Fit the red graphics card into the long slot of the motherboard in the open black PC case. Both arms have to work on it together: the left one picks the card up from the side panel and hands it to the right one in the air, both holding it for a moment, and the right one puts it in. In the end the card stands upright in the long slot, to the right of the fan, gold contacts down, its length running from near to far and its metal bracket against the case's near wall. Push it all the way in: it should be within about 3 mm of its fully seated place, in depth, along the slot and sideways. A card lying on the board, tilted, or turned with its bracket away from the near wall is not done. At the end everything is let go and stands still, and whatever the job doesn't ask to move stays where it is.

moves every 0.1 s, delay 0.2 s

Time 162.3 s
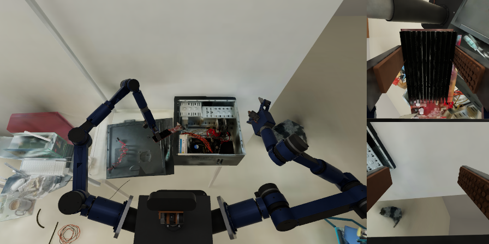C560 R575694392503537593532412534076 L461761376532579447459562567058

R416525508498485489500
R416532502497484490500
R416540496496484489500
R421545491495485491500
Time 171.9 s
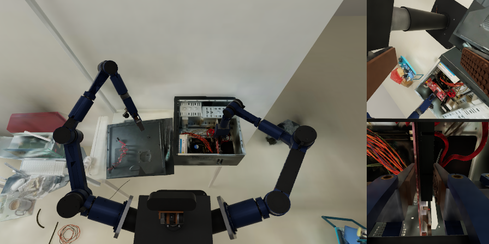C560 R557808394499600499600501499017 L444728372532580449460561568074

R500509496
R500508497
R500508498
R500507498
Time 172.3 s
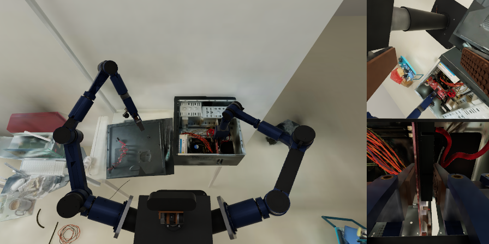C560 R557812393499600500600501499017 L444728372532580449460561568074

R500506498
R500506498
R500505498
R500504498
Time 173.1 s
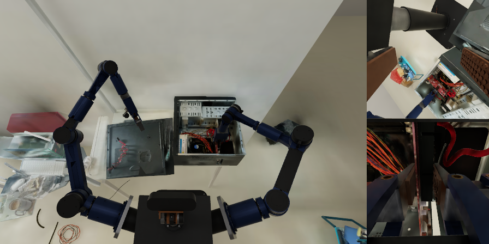C560 R557817391499600499600501499017 L444728372532580449460561568074

R499503499
R500503499
R500502499
R500502499
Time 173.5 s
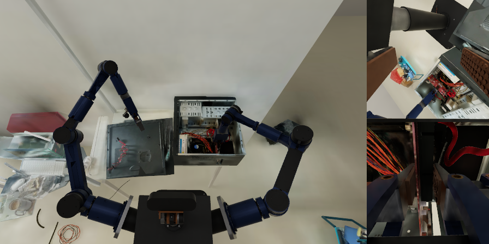C560 R557818391499600499600501499017 L444728372532580449460561568074

R500502500
R500502500
R500503499
R500503499
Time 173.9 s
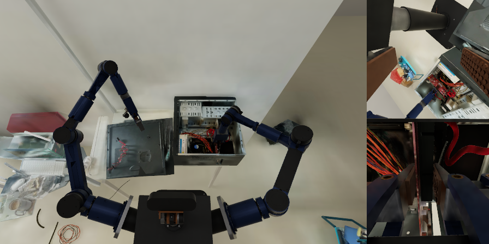C560 R557819391499600499600501499017 L444728372532580449460561568074

R500502499
R500502499
R500502499
hold
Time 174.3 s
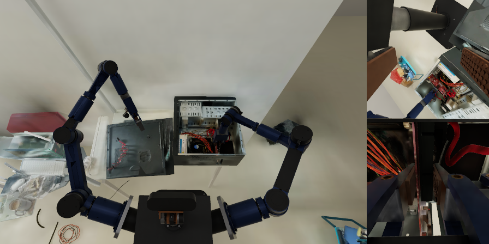C560 R557820390499600499600501499017 L444728372532580449460561568074

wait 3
R500501499
R500502498
R500502498
R500502498
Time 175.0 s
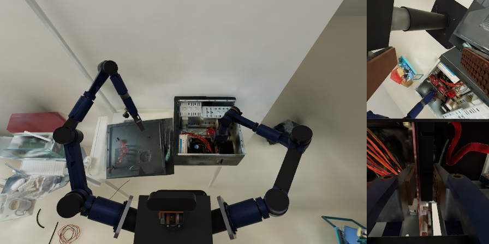C560 R557820390499600499600501499017 L444728372532580449460561568074

R500503498
R500503499
hold
R500501500
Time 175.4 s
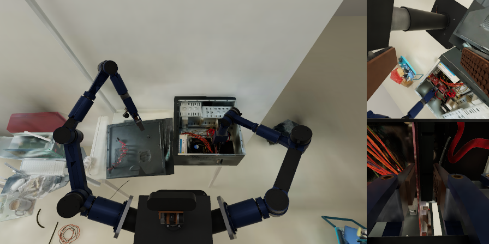C560 R556821389499600499600501499017 L444728372532580449460561568074

R499502500
R499502500
R499502499
hold
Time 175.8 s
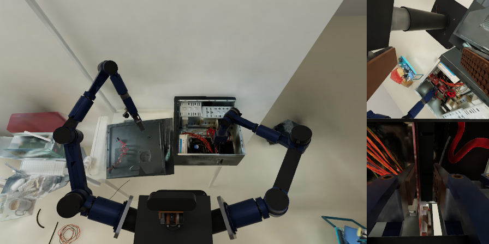C560 R556822389499600499600501499017 L444728372532580449460561568074

R499502500
R499502500
R499501499
R499501499
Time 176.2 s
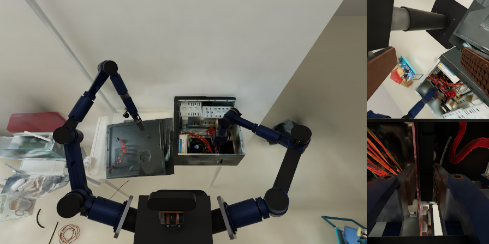C560 R556822389499600500600501499017 L444728372532580449460561568074

R499501500
R498500500
R498500499
R499501500
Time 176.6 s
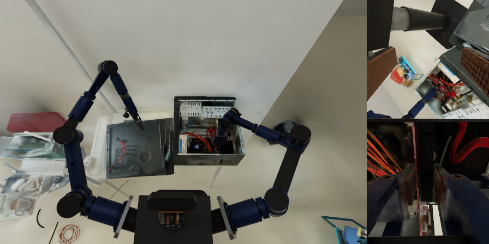C560 R556823389500600500600500499017 L444728372532580449460561568074

R498502500
R499502499
hold
R500501500
R501502500501500500490
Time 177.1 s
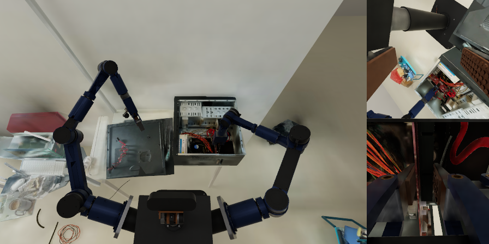C560 R556823389500600500600500499017 L444728372532580449460561568074

hold
R501501500
hold
hold
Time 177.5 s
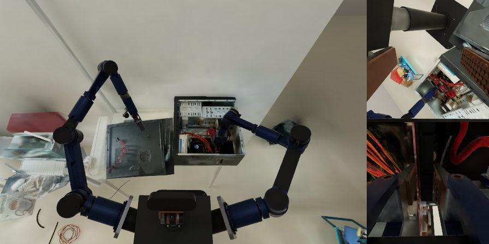C560 R556824389499600500600501499017 L444728372532580449460561568074

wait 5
R501499500
R501498499
hold
hold
hold
hold
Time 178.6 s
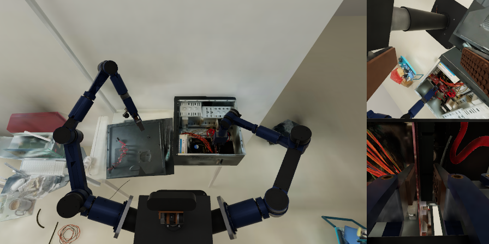C560 R556824389499600501600501499017 L444728372532580449460561568074

hold
R500500501
R500501501
R500502500
hold
hold
hold
hold
R500501501
hold
R500501500
R500500500
hold
hold
R500499500
R500498500
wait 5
R501499500500500500521
R500499500500500500521
R500500500500500500519
R500500500500500500505
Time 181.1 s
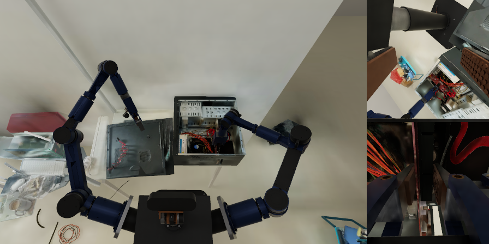C560 R556824389499600500600501499033 L444728372532580449460561568074

hold
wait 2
R500477501
R500453503
R500445505
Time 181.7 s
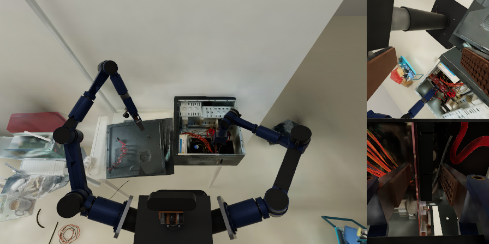C560 R556820389499600500600501499037 L444728372532580449460561568074

R499444505
R499445506
R499445506
R499444505
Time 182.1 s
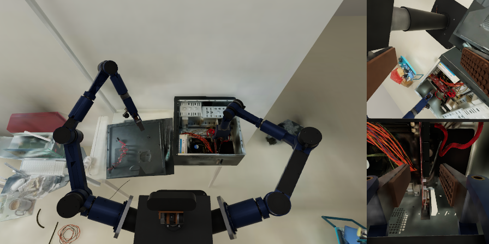C560 R556796390499600500600501499037 L444728372532580449460561568074

R499445505
R499469504
R498492502
hold
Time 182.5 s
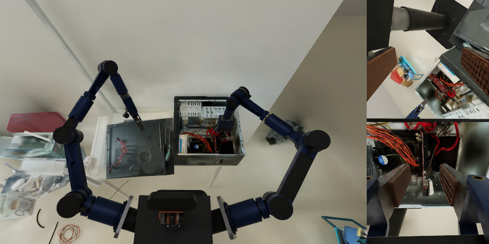C560 R557776392499600501600501499037 L444728372532580449460561568074

hold
hold
hold
hold
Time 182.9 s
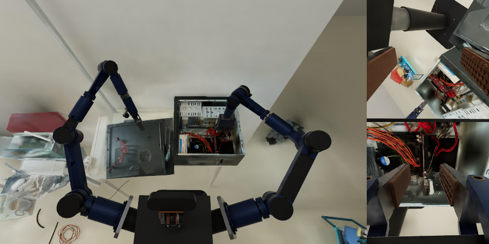C560 R557776392499600501600501499037 L444728372532580449460561568074

hold
hold
hold
hold
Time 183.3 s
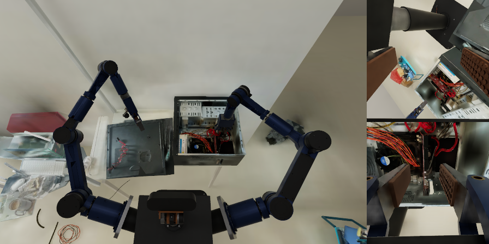C560 R557776392499600501600501499037 L444728372532580449460561568074

hold
hold
hold
hold
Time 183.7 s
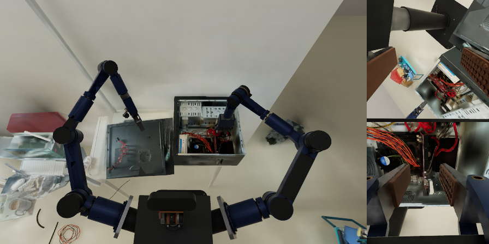C560 R557776392499600501600501499037 L444728372532580449460561568074

done
